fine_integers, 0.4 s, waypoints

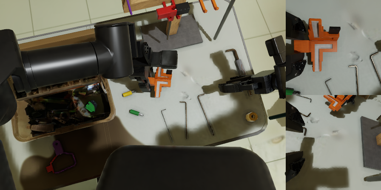R 299 -311 43, 30 52 -80, 27 -85 -46, 41. L 381 -52 15, -12 -24 -96, -95 32 4, 26. Camera 156 24 780, 23 -5 -97, -23 -97 0
29944,-31097,4325,-25542,-2479,-5027,4055,38102,-5210,1460,16933,-23515,1861,2585

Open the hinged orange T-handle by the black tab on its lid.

30691,-32949,4050,-26555,-2077,-4942,4114,38822,-5157,524,16961,-23618,1924,0
